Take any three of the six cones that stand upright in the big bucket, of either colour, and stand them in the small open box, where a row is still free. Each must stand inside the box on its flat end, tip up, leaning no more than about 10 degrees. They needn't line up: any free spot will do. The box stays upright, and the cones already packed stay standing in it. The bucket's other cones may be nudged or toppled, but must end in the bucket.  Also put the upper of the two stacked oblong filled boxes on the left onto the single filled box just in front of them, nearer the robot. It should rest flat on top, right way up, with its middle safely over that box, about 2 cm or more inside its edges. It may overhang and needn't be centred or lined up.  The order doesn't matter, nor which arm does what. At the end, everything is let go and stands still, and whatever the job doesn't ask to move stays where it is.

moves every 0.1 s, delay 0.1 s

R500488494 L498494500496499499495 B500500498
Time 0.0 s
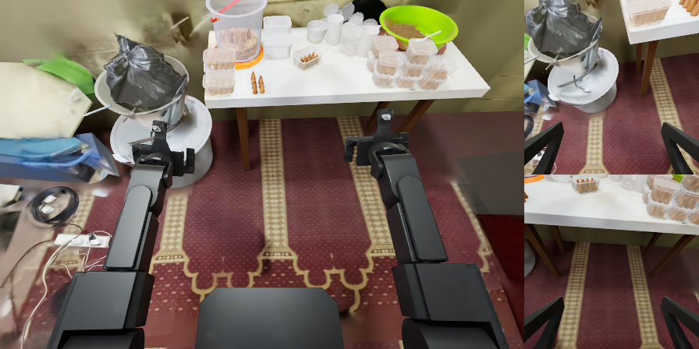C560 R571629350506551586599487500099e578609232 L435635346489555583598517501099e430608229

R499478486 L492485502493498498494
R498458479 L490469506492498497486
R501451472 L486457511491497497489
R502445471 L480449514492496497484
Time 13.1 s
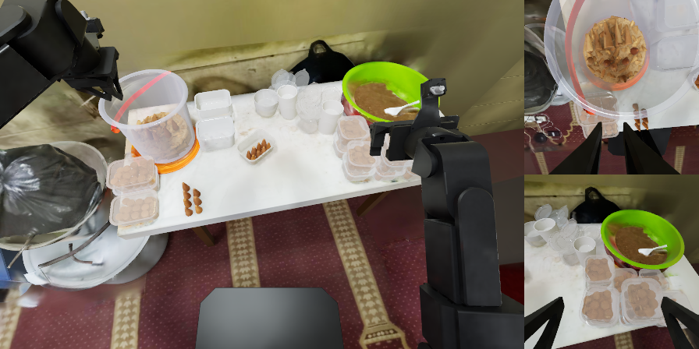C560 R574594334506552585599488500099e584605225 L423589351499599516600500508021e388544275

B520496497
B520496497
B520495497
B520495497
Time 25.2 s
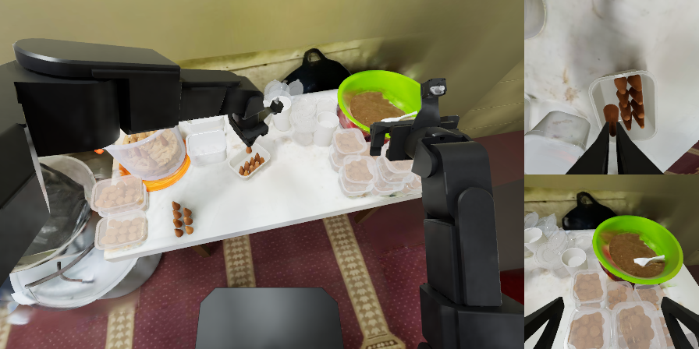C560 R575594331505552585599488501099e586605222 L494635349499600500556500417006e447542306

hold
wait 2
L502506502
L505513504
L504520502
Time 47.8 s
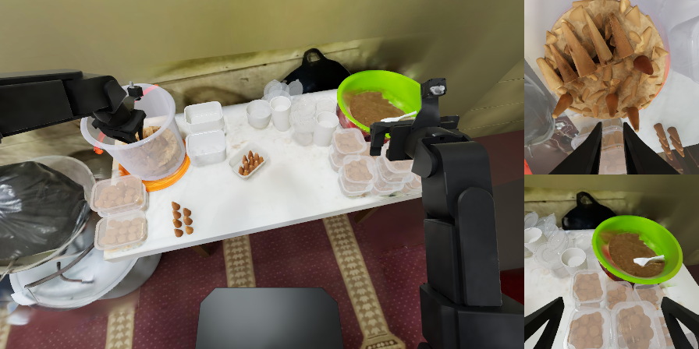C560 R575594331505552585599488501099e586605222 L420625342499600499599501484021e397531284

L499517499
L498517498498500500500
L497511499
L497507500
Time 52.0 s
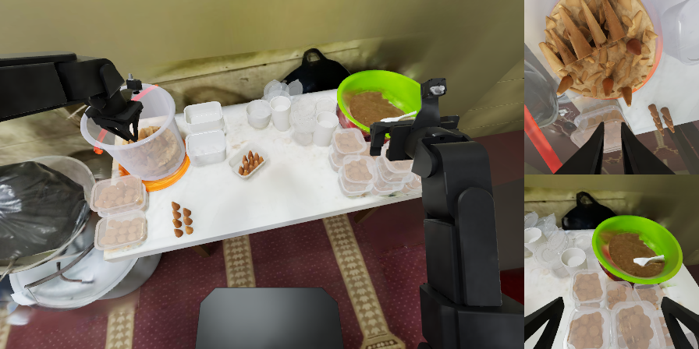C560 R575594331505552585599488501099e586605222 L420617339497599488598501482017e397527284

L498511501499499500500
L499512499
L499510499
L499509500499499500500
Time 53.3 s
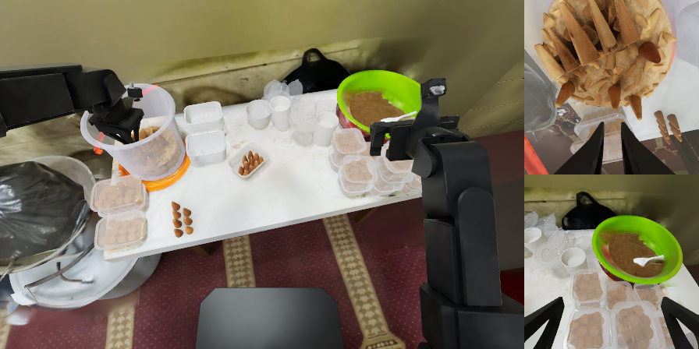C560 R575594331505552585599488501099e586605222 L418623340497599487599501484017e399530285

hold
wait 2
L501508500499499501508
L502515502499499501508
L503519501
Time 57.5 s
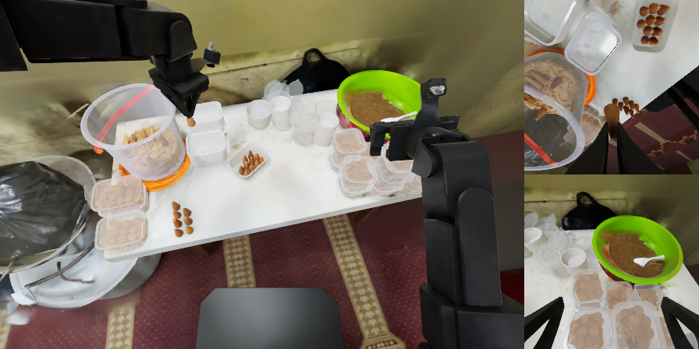C560 R575594331505552585599488501099e586605222 L464596341494599491578499438008e415512298

L524527501501508500500
L521530500500507501500
L513519502501504501500
L513518503501505501500
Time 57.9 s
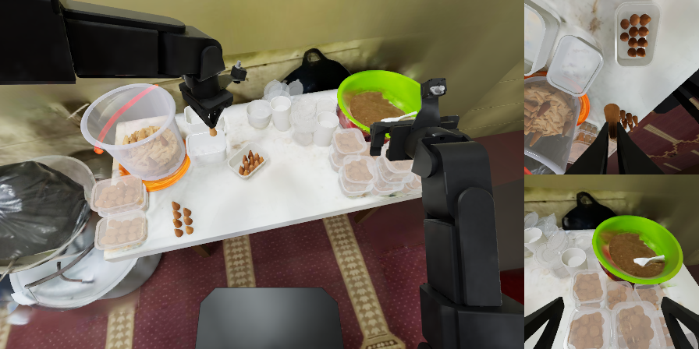C560 R575594331505552585599488501099e586605222 L474606340494600492571499429008e424518303

L513524504502506501500
L518533502501506501500
L513524499500505500500
L508522502501503500500
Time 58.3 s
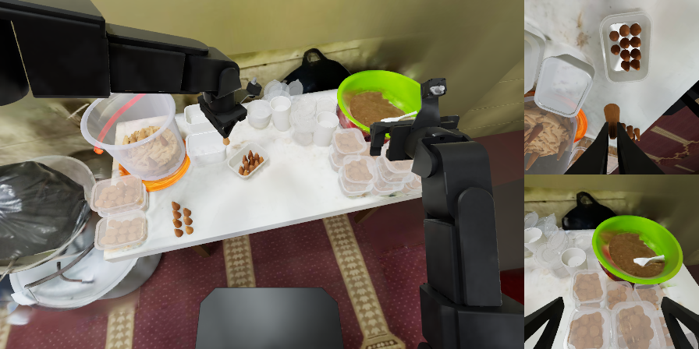C560 R575594331505552585599488501099e586605222 L481616340494600493565499424008e431524305

L505522506502503501500
L507526503501503501500
L509523500500504501500
L504513502
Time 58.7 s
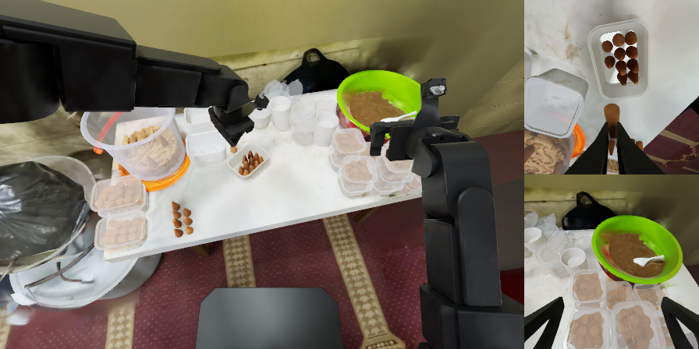C560 R575594331505552585599488501099e586605222 L485625341494600494561499421008e436529306

L499510505e501512498
L498510504e499513498
L501511500
L500507503
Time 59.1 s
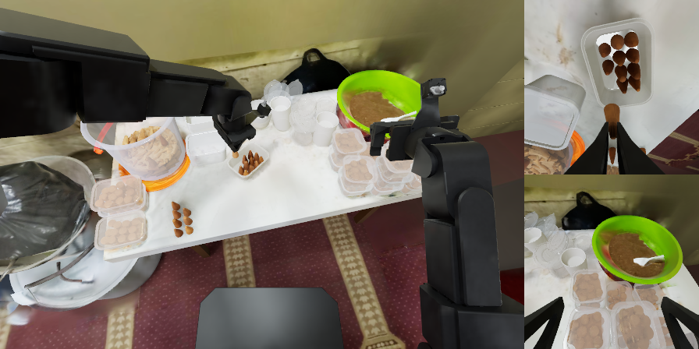C560 R575594331505552585599488501099e586605222 L484630340492600494560500420008e438534306

L501505505
L502506503
L501508501
L501507502
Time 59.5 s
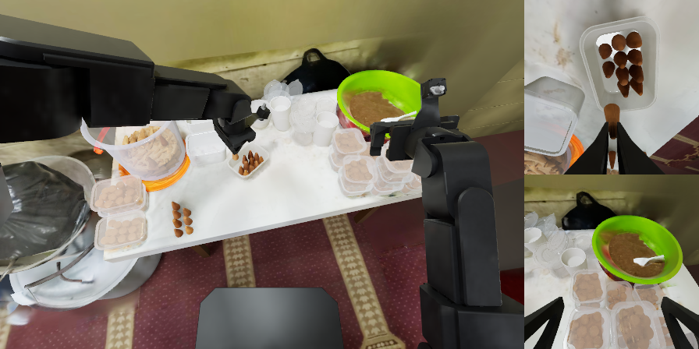C560 R575594331505552585599488501099e586605222 L484633341492600494560500420008e439536306

L501503503
L501500503
L500499502
L500499502
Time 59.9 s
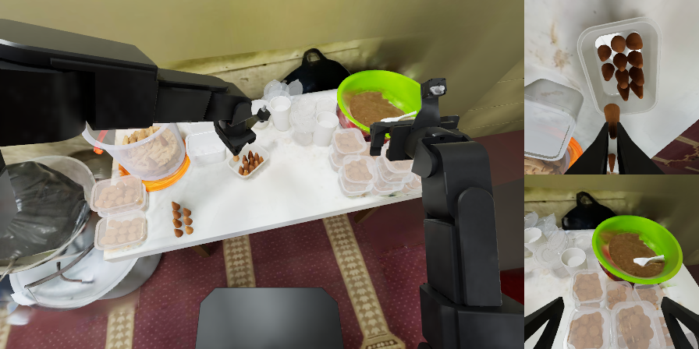C560 R575594331505552585599488501099e586605222 L485634341492600494560500420008e440537306

hold
hold
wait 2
L502508500
L503517500
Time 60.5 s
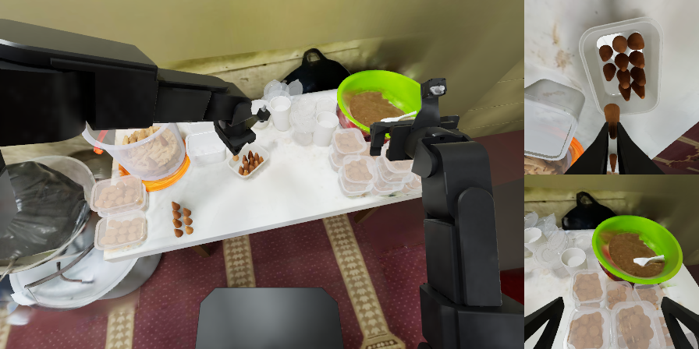C560 R575594331505552585599488501099e586605222 L485634341492600495560501420008e440537306

L502523498
L500521498
L497516501
L496511503
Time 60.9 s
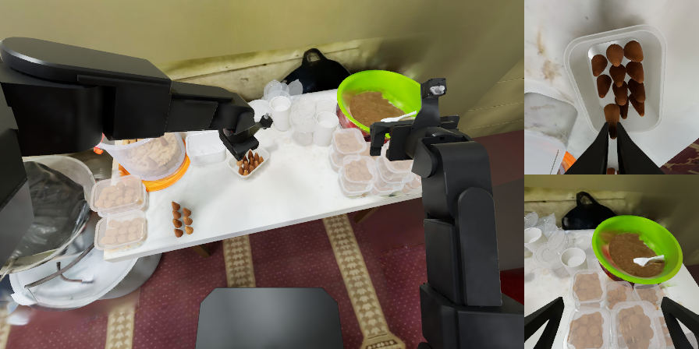C560 R575594331505552585599488501099e586605222 L486641341494600495560500420008e443542306

L496510501
L497509500
L498510499
L498510500
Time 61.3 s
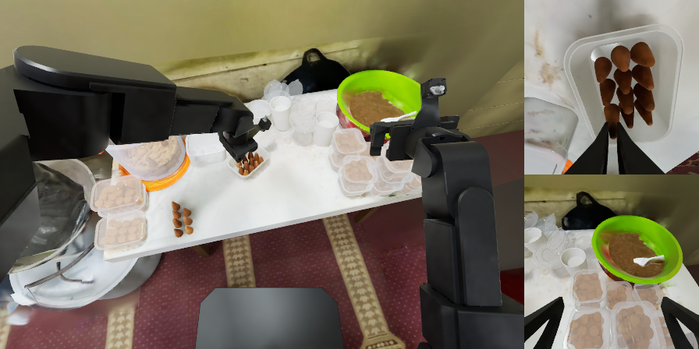C560 R575594331505552585599488501099e586605222 L486644342493600495560500420008e445544305

L499510500e501510497
L498508500e500508497
L500505498
hold
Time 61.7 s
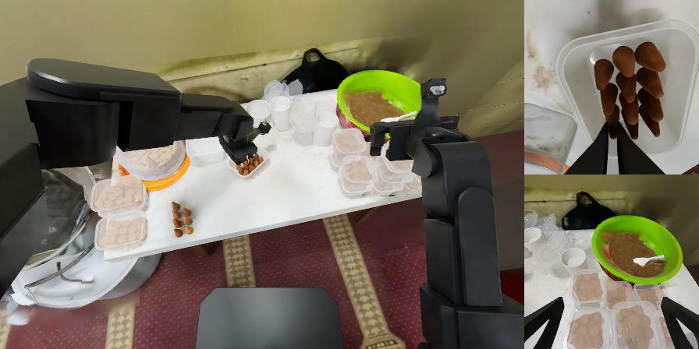C560 R575594331505552585599488501099e586605222 L485647342492600496559501420008e446547305

L500501498
L500501498
L500501498
hold
L500501499500500500514
L500501499500500500509
hold
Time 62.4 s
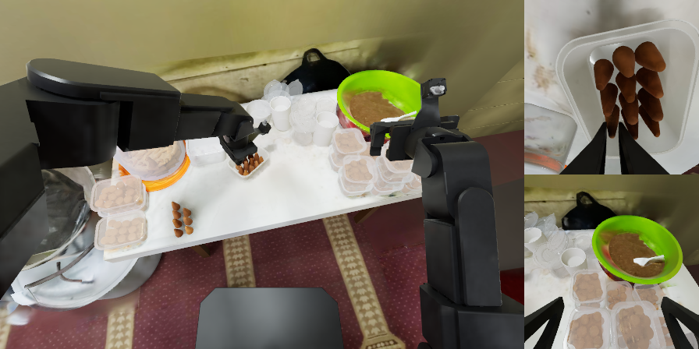C560 R575594331505552585599488501099e586605222 L485648342492600496559501420015e446547305

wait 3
L498494503
L495487506
L495478507
L497470507
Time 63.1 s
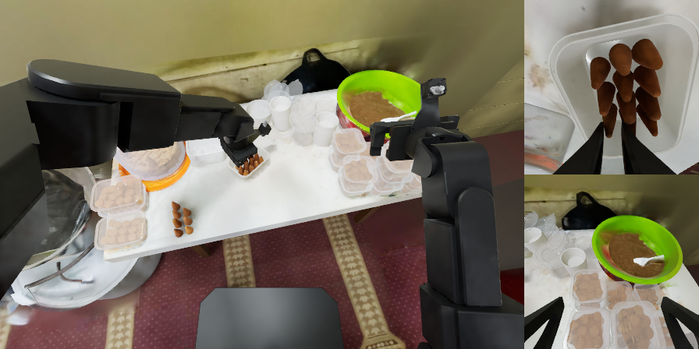C560 R575594331505552585599488501099e586605222 L485647340492599494559500419017e445546305

L495462508
L495459505
L490463490504502494508
L483467478506505489508e439483484
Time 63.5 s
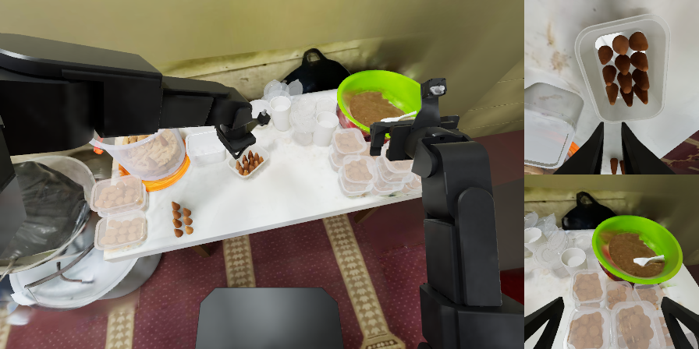C560 R575594331505552585599488501099e586605222 L484635341493600496559501419018e438540305

L475478468505506489516e435491477
L478487467505505489512
L483493465505507490507
L491497474502504494500
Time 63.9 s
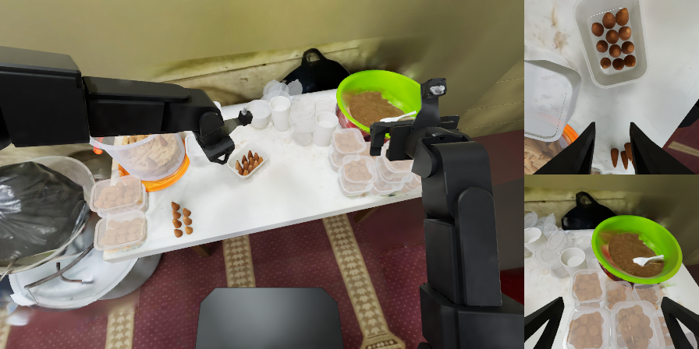C560 R575594331505552585599488501099e586605222 L476628331508600505554500416034e417535297

L485499474502503495512
L482497473506505492512
L474496464504505491507
L480500475501502495500
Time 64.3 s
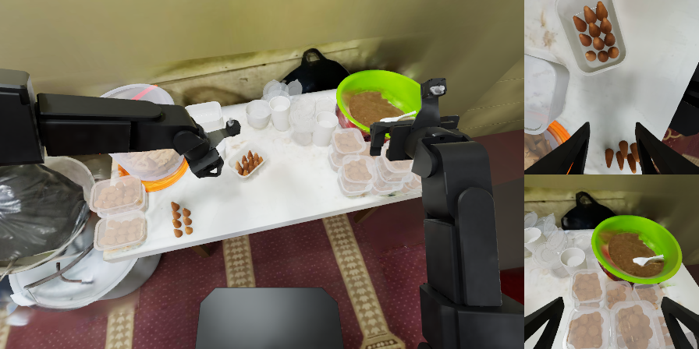C560 R575594331505552585599488501099e586605222 L472626322520597511548500413046e405534290

L481500479502503495512e474501475
L481497478506506491512
L469498473504502491507
L462498479503501493512
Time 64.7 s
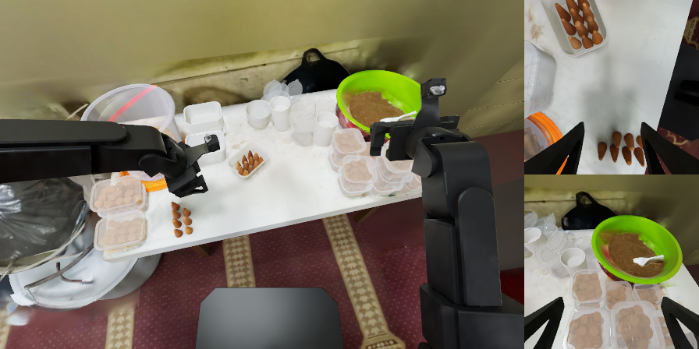C560 R575594331505552585599488501099e586605222 L464626313532594515543500410057e394534279

L466498481503504493511
L462500480503503494506
L471502487
L469503491500500498510
